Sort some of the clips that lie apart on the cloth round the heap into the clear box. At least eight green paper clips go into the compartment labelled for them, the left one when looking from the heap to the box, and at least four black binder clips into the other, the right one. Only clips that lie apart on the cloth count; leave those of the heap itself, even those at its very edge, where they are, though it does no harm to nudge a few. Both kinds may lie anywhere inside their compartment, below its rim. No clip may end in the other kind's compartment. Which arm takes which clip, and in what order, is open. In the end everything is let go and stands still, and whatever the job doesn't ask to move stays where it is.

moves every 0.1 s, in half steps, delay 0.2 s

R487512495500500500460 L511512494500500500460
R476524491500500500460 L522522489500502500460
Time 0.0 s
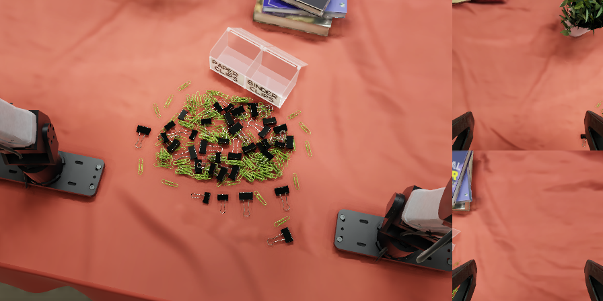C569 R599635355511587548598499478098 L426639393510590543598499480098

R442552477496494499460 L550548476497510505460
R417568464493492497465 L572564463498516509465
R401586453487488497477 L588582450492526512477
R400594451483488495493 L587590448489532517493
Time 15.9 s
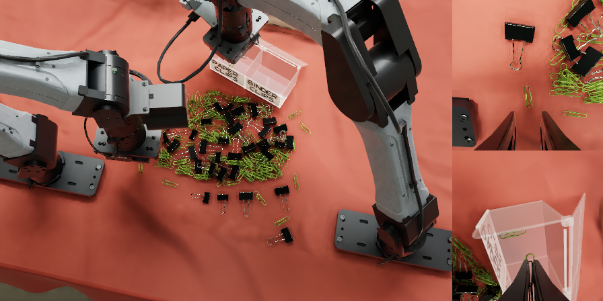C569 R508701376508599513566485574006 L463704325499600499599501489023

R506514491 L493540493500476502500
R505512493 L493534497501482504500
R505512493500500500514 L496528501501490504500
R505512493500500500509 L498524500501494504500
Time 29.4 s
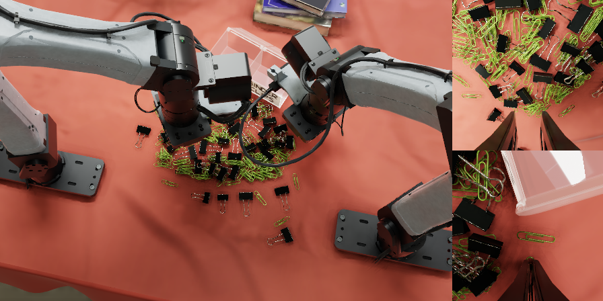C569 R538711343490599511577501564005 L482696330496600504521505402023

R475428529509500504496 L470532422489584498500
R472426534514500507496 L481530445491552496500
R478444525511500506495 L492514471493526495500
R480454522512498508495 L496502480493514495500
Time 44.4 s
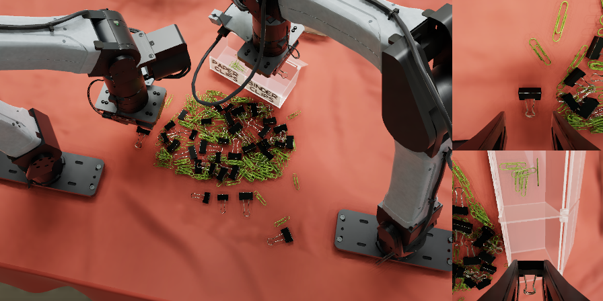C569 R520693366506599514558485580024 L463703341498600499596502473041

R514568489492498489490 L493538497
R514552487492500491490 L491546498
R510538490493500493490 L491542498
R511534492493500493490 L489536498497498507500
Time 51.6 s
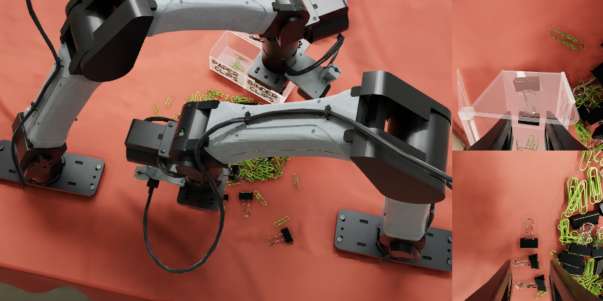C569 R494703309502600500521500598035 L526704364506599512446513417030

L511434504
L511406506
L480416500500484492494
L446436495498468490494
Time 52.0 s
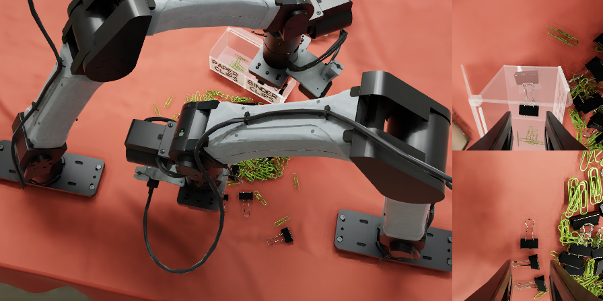C569 R494703309502600500521500598035 L526697364504599511446511417030

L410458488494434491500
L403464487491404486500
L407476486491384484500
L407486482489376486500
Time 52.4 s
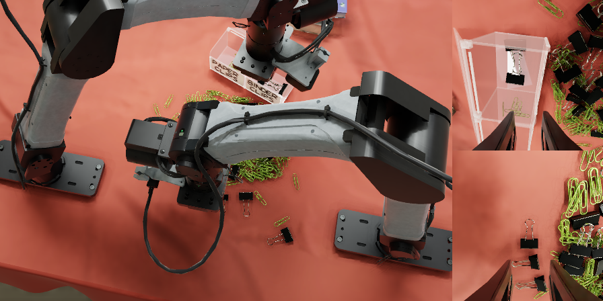C569 R494703309502600500521500598035 L513694363501600510467509406025

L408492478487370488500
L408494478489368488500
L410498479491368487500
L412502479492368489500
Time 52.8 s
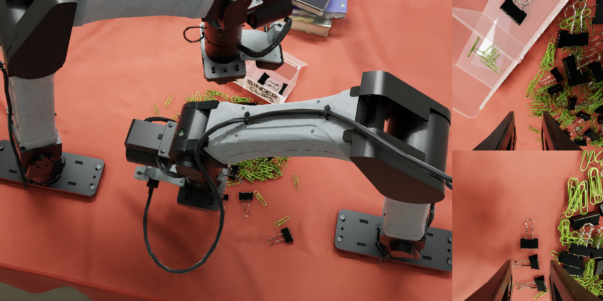C569 R494703309502600500521500598035 L496695361497600505527506404025

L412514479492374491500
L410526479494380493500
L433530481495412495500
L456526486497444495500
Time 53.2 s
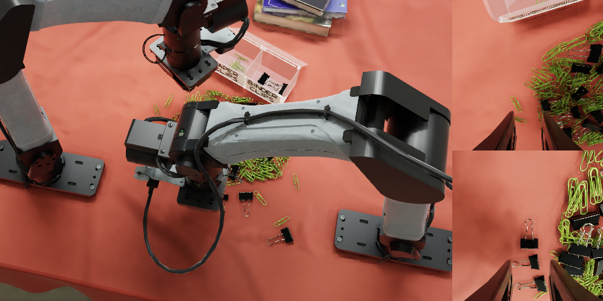C569 R494703309502600500521500598035 L480700358496600501578504437025

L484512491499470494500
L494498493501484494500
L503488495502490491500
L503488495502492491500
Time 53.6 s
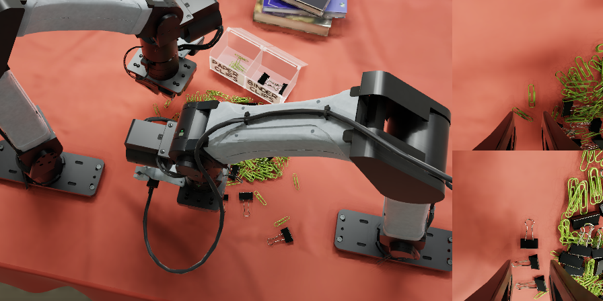C569 R494703309502600500521500598035 L474705357495600499589504456025

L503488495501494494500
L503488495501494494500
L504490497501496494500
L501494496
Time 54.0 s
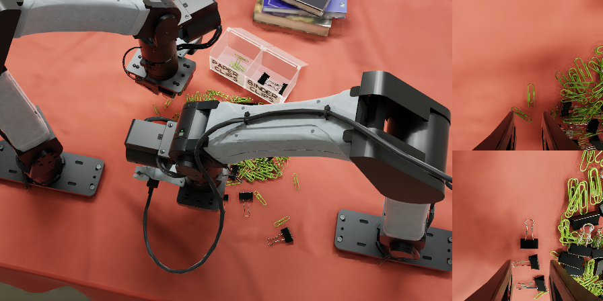C569 R494703309501600500521500598035 L474704357497600499591503458025

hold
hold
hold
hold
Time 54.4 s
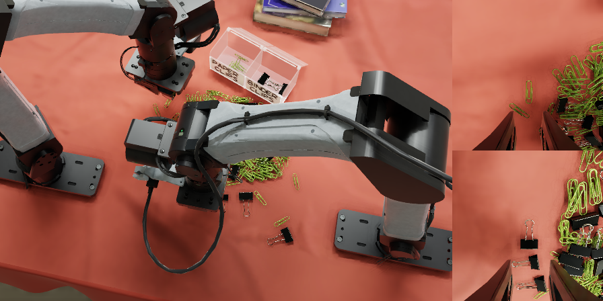C569 R494703309501600500521500598035 L474703356499600499591501459025

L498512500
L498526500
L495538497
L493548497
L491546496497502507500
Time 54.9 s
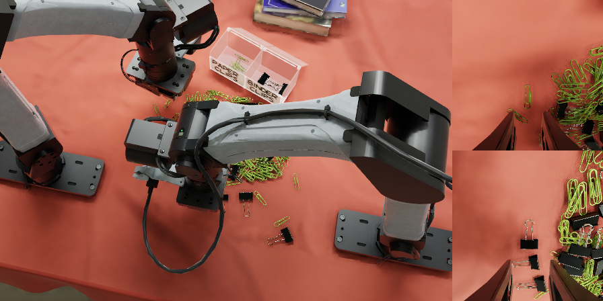C569 R494703309501600500521500598035 L475706357501600501591499459025

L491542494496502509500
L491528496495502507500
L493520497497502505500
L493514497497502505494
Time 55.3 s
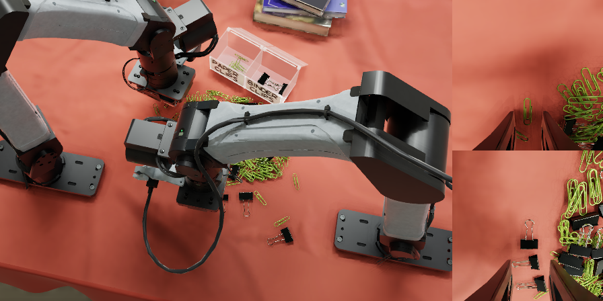C569 R494703309501600500521500598035 L475711356501600501591500459025

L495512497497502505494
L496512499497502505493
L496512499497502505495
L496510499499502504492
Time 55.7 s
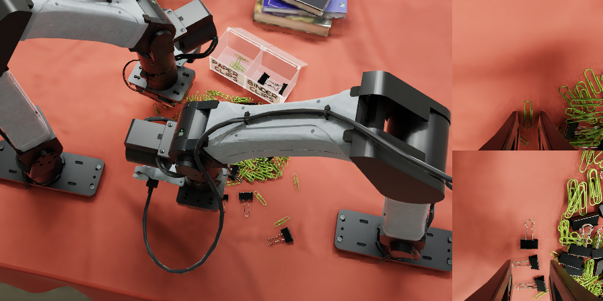C569 R494703309501600500521500598035 L474712356500600500591500459018

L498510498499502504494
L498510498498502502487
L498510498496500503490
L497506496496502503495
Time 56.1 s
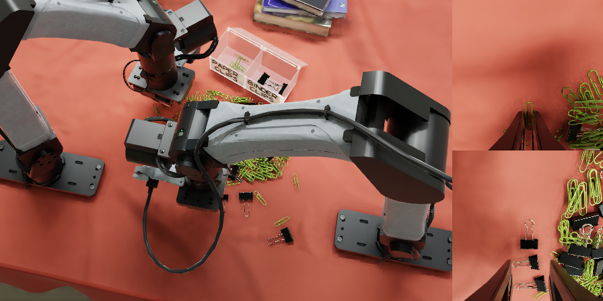C569 R494703309501600500521500598035 L474712357500600501591500459005

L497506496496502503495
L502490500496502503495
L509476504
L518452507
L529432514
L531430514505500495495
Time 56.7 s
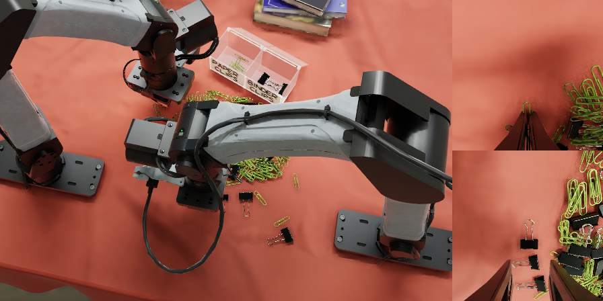C569 R494703309501600500521500598035 L474710356497600498591502459005

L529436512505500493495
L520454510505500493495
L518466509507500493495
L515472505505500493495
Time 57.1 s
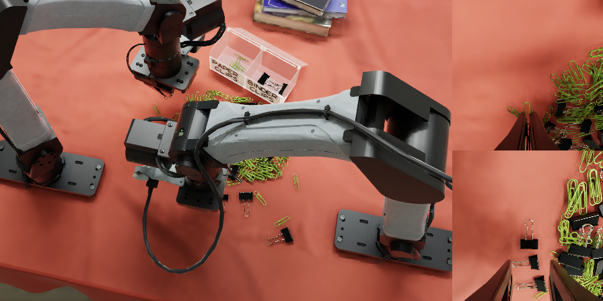C569 R494703309501600500521500598035 L476703357496600497591503459005

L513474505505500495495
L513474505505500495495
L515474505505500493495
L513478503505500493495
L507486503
